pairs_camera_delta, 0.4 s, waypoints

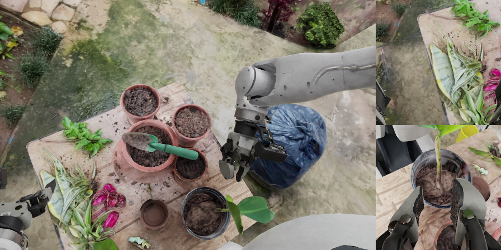R 115 134 700, -25 97 1, -91 -23 -36, 31. L -372 139 613, -26 -47 84, 97 -14 22, 121. Camera 890, 15 -44 -89

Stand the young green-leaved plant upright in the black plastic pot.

done
